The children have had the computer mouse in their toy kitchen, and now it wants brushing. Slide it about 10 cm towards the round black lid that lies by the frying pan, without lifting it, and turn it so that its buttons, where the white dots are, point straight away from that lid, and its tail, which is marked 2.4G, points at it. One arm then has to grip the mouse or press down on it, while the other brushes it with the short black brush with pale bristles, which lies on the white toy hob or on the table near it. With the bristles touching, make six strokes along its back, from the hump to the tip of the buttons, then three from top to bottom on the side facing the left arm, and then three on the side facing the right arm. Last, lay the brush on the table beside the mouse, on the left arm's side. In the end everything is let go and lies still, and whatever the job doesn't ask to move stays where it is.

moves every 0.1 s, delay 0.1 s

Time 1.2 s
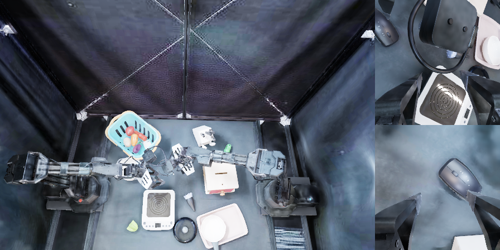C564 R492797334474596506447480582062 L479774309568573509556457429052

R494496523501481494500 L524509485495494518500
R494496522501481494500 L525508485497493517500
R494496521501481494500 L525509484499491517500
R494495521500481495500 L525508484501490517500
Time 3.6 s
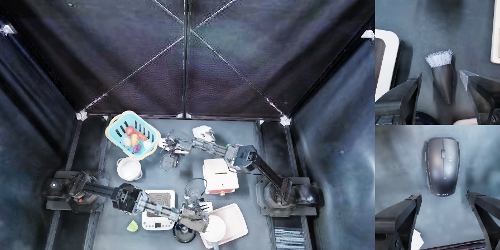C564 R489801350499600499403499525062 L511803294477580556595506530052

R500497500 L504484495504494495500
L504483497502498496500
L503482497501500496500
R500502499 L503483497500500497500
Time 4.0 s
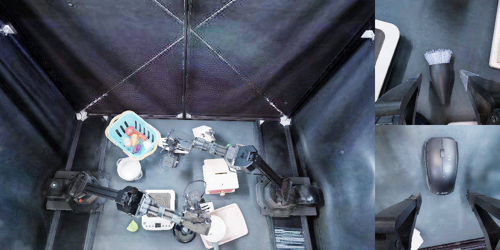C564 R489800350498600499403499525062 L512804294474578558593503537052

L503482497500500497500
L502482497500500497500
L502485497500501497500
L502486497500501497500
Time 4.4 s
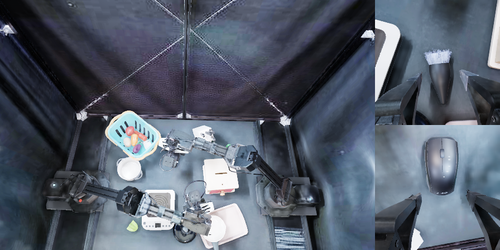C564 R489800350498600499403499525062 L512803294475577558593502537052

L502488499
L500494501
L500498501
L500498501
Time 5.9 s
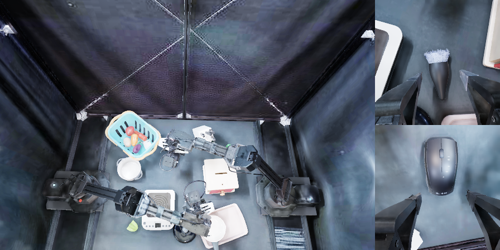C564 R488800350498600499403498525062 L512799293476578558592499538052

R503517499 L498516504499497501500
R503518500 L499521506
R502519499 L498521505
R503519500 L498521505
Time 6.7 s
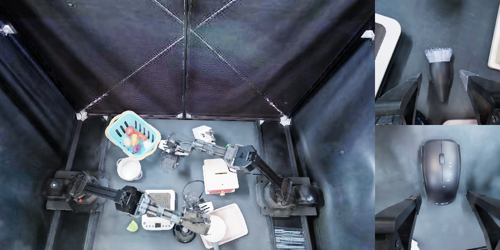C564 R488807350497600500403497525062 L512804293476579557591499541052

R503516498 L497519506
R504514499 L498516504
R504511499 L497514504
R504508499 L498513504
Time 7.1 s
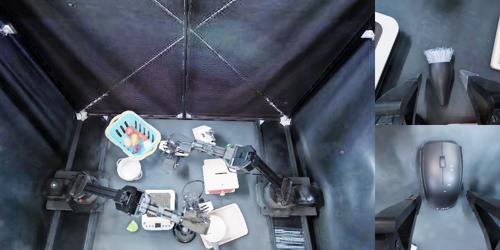C564 R488809350497600500403497525062 L512806294476579557591498541052

R503507499 L497512504
R504507499 L498511504
R503506499 L498511504
R502504499 L498510503
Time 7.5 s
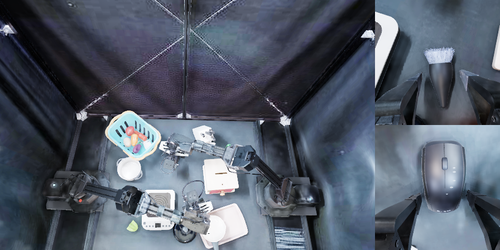C564 R489810350498600499403498525062 L511807294475579557591499541052

L499505502
L500502501
L499502500
hold
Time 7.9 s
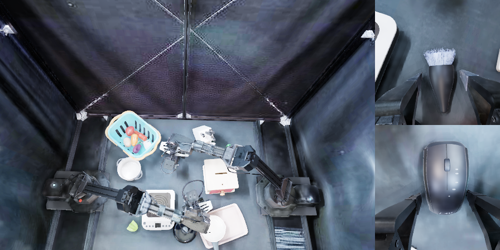C564 R489811350499600499403499525062 L511809295474578556591500542052

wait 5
L500500500500500500494
R500500501 L501500501500500500494
R500500501500500500477 L500500500500499500466
R500500500500499500477 L501500501500500500469
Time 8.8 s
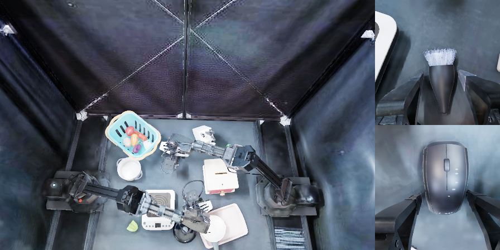C564 R489811350498600499403499525058 L511809295473578557591501542041

R500500500500500500486 L501500500500500499481
R500499501500500500487 L502499500500500499482
R500500501500500500487 L501499500500500499482
L502499500
R502500498500509500490 L497491501
R504500495500517500490 L493483501
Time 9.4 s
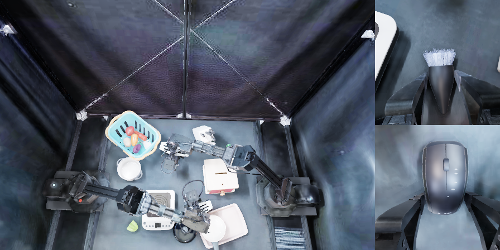C564 R489811350498600499403499526053 L511810295473578557591500542035

R506500493500522500490 L487475502
R506501491499522500490 L483470501
R506500489499522500490 L478468501
R506501486499522500490 L473468501
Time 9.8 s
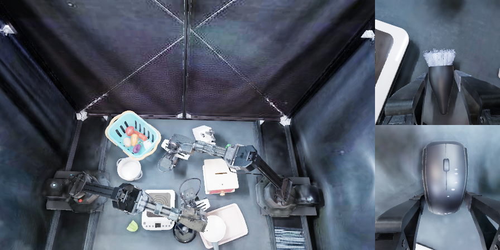C564 R491811349498600500414498550053 L506804297473578557590501543035

R505500484500522500490 L470468501
R504500483500521500490 L468469501
R503500480499521500490 L469470501
R503501480499521500490 L469471501
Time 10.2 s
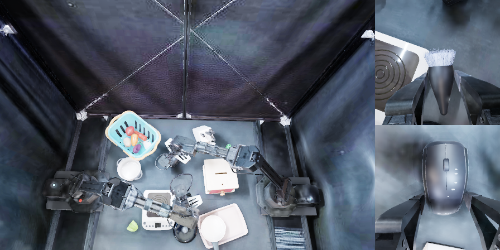C564 R493811347498600501432498574053 L497794298473578556590500543035

R503501479499521499490 L469472503
R502500478499521500490 L470471504
R502500479500521500490 L470471506
R502499479500521500490 L470471507
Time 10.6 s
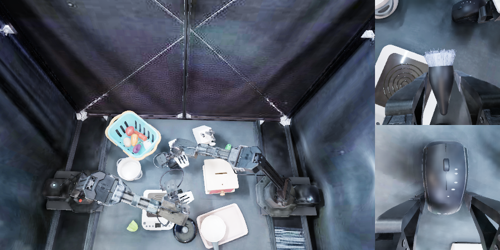C564 R494811343498600501457498590053 L487785301474578556590500543035

R502500479500521500490 L469474509498502501490
R502501478499520500490 L468474511495503501490
R502501479499520500490 L474480510491504501490
R501500479499521500490 L479485510489504500490
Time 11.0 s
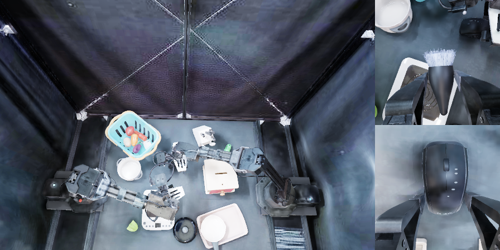C564 R495811339498600502484498599053 L477775303475581554591501541035

R501500479500521500490 L483490510487504500490
R502500479500521500490 L485492509487505500490
R501500480500521500490 L486494509487505500490
R501500480500521500490 L487495508487505500490
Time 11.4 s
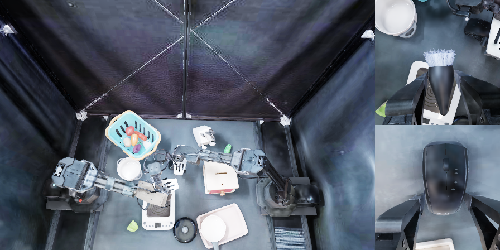C564 R496811335499600502513498599053 L472771306479588542593505536035

R501500480499521500490 L488496508486505500490
R500500480499521500490 L489497508486505500490
R500501480500521500490 L489498508486504501490
R500500481500521500490 L490499508486504501490
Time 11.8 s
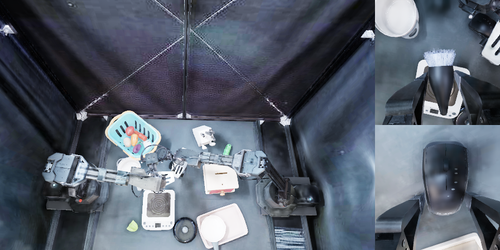C564 R496811331499600502541498591053 L469769309483594528595509529035

R500501480500521500490 L491500507486504500490
R500500481500521500490 L492501507487505500490
R500501481499521500490 L493501507487505500490
R499500481499521500490 L493502508486505501490
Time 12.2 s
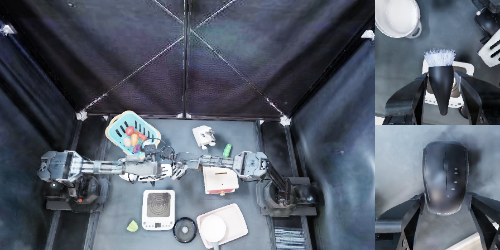C564 R496811327500600503565498576053 L467767312485598514597512522035

R498500481500521500490 L494503508486504500490
R498500481500521500490 L494503508486504500490
R499500483500521500490 L495504507486504500490
R498500483500521500490 L496504506486505501490
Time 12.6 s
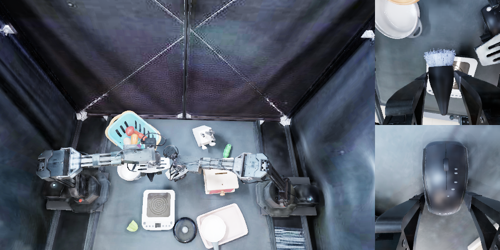C564 R496811324500600502584499554053 L465767315487599499598513514035

R498500483500520500490 L497505506485505501490
R498500484500520500490 L499506506485505501490
R498500485500521500490 L502507507486504500490
R498500486500521500490 L502506508486504500490
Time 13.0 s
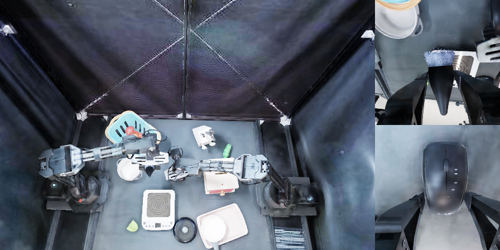C564 R495811321501600502596499528053 L464768318488598484599513506035

R498500490500513500490 L503507508486504500490
R499500494500504500490 L504508507485504500490
R500500496 L504507507485504500490
R500500497 L505507507485504500490
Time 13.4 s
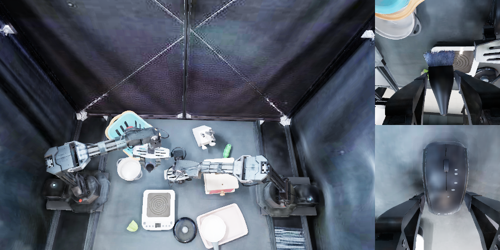C564 R495811319501600501599499514053 L464769321488594469599512498035

R500500497501500500514 L505508507485505500490
R500500497501500500511 L506508507485505500490
R500500497500499500508 L506508506485504500490
R500499498 L507507506485504500490
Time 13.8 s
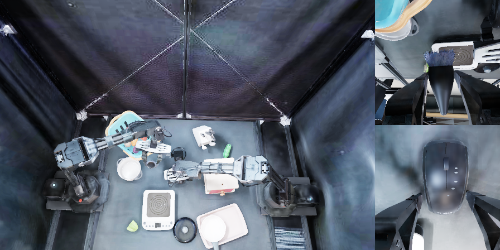C564 R495811318501600502599499513061 L465771324486588455599511491035

R500499501507500501500 L507508506485505500490
R499498504514500502500 L507507506485504499490
R499497504519499502500 L508509505485505499490
R499496504520499503500 L508509506485505499490
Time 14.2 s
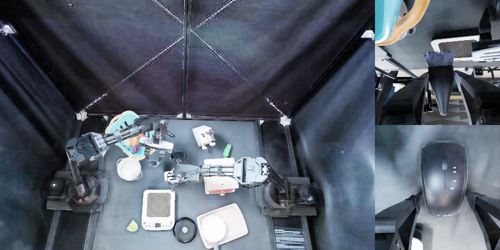C564 R495812319501599511599498512061 L466773326484580442598508483035

R498494506520499503500 L512512508488504500490
R498495507520499503500 L515516511490502499490
R499495507520499503500 L521521512494501499490
R499495505521499502500 L525524512497501500490
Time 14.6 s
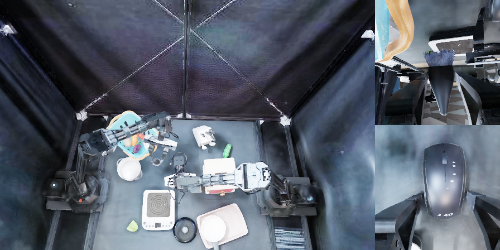C564 R495812320497594534599499512061 L470777329482573434598505479035

R499496504521498502500 L529525509
R499497503521498502500 L532525504
R501501502514499500500 L534523497
R502502501507499499500 L535521490
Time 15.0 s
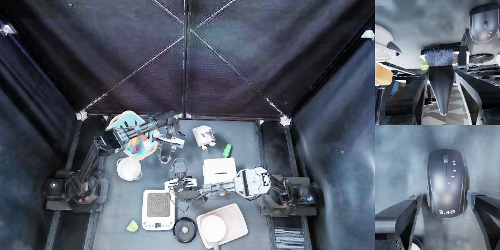C564 R494810320492584554599501513062 L479786335482572433598505479035

R502502502503500499500 L534516483
R502502501 L529511480
R502502500 L521507482
R503503500 L517503483
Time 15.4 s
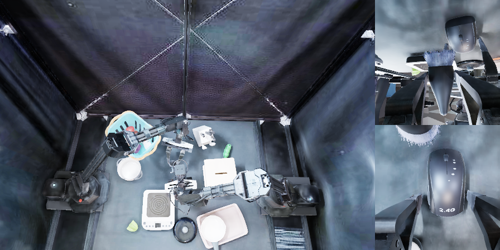C564 R494809320492582557599501513062 L489792331481572433598505479035

R502503500 L515501484
R502502500 L513501485
R502502500 L510500487
R502502501 L509500487
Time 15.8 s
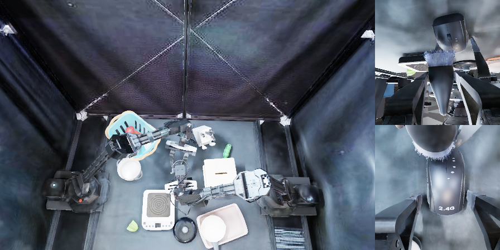C564 R494810319492582557599501513062 L493792328481572433598505478035

R502502501 L508500488
R501502500 L508499488
L508499487
L507500488
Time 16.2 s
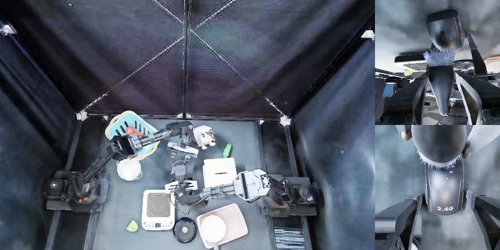C564 R495810320493581558599500513062 L495792326481572433598505479035

R500500500500500500478 L506500490
R500499500500500500478 L504500492
R500500500500500500487 L503500494
R500499500500500500488 L503499494
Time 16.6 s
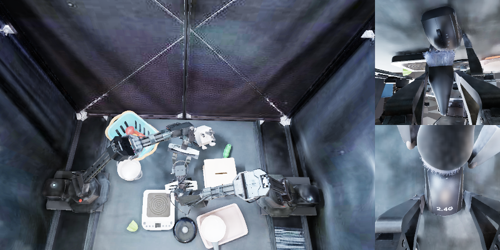C564 R495810320493581558599500513053 L496792325481572433597505478035

R500500500500500500488 L503499494
L502500495
R499500500 L501500497
hold
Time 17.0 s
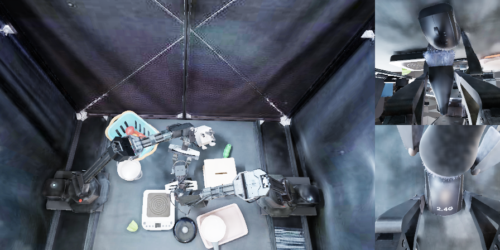C564 R495810320493581558599499513053 L496792323481571432597505478035

hold
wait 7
L501500495
L503501490500501499490
L501503491
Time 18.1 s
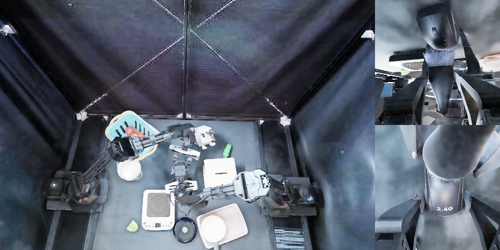C564 R495810320493581558599499513053 L497793323482571432598504478035

L499503493
L497508500
L497513504
L496512512
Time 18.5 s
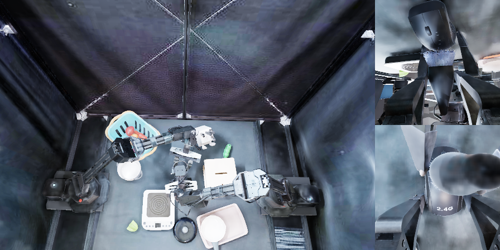C564 R495810320493581558599500513053 L498794321482572433597503477035

L494509519
L494506521
L495507521
L495508519
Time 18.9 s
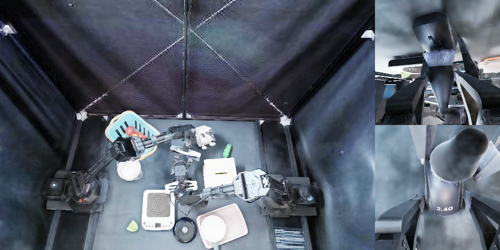C564 R495810320493581558599500513053 L498795324481571432597503477035

L495510517
L495511516
L495512516
L495515518
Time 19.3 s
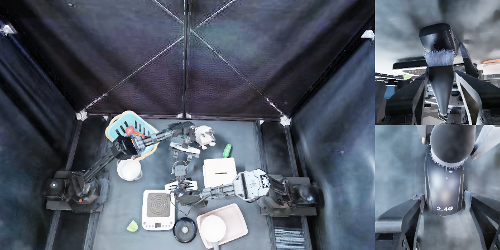C564 R495810320493581558599500513053 L497797328482571432597503477035

L495514517
L497511511
L497507506
L498492503
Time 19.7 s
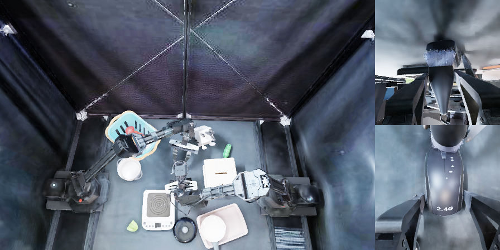C564 R495810320493581558599500513053 L496800333482571432598503478035

L498480501
L500478487
L502478474
L504484464
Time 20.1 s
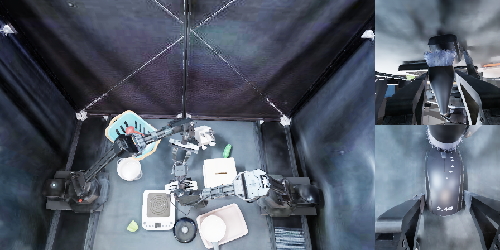C564 R495810320493581558599500513053 L496797332481571432597505478035

L504489459
L501499476
L499505494
L496506511
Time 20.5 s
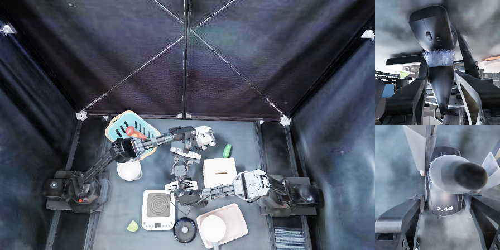C564 R495810320493581558599500513053 L498795320481571432597504477035

L495505519
L495505522
L495507522
L495508519
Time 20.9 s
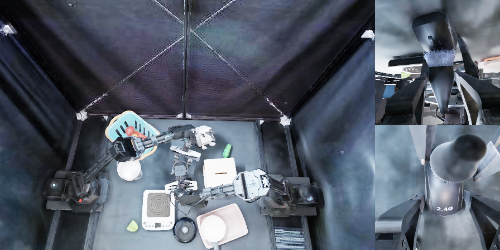C564 R495810320493581558599500513053 L497795324481571432597503477035

L496508517
L496510516
L496512517
L496513516
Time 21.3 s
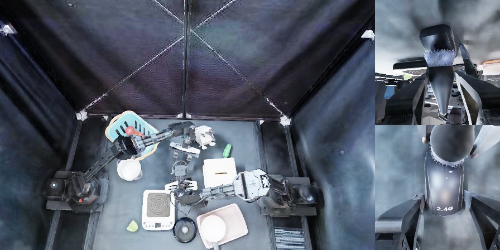C564 R495810320493581558599500513053 L497797328482571432597503477035

L496513516
L496510511
L497507507
L498492503
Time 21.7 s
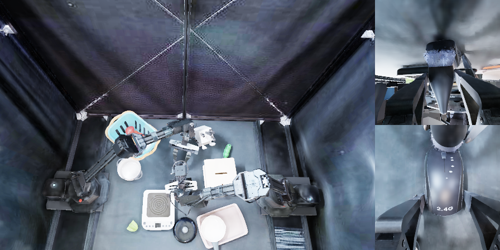C564 R495810320493581558599500513053 L496800333482571432597503478035

L497479502
L500476488
L503477475
L504483465
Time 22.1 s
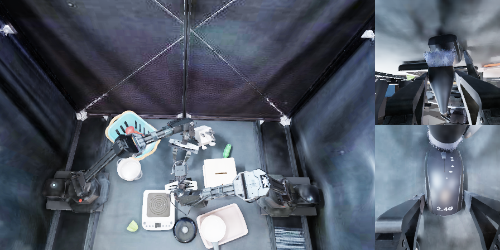C564 R495810319493581558599500513053 L496797332481571432597505478035

L504489459
L501500476
L499505493
L496507511
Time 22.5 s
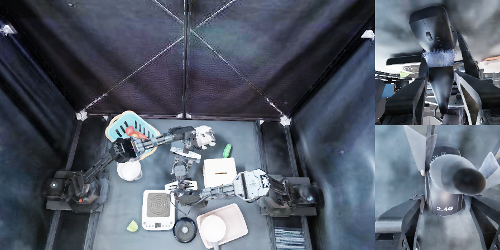C564 R495810319493581558599500513053 L498795321481571432597504477035

L495505520
L495505522
L495507521
L495507518
